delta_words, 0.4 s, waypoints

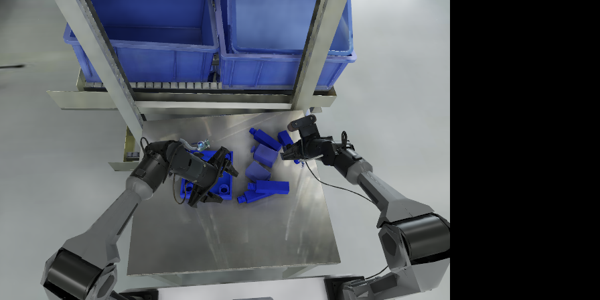R 208 767 445, -22 80 55, -93 -1 -36, 49. L -13 689 282, 55 84 3, -52 37 -77, 63. Camera 849, -2 87 49, 100 2 0

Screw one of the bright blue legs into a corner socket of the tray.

R right 2 down 13 away 5 tipaway 0 close 5 L right 0 tipaway 0 close 1
